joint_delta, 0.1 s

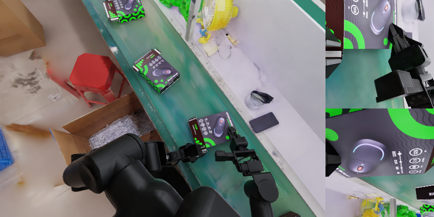R joints -22 -31 50 -94 57 -9 23, 456 22 70, 52 68 -52, 31 42 85, 0. L joints 37 20 -24 -133 1 31 3, 273 48 59, 73 -42 -55, -48 -88 4, 20. Camera 93 144 920, 20 22 -95, 74 -67 0

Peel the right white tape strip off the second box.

R502500502502502503503500 L483512489513519494518499
